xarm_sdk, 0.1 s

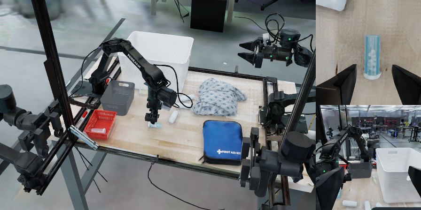R 9 -239 367, 3 100 -4, 100 -3 0, 80. L -178 102 53, 0 0 -100, -100 -8 0, 42. Camera -1148 -154 976, 75 18 -64, 24 -97 1
right.set_servo_cartesian([8.8, -238.7, 367.3, 175.6, -87.9, 92.4])
right.set_gripper_position(850)
left.set_servo_cartesian([-178.3, 102.3, 53.1, 179.9, 0.2, -85.2])
left.set_gripper_position(448)

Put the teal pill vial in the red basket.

right.set_servo_cartesian([8.8, -238.7, 367.2, 175.3, -87.9, 92.7])
left.set_servo_cartesian([-177.7, 101.0, 43.6, 180.4, -0.3, -84.9])
left.set_gripper_position(450)
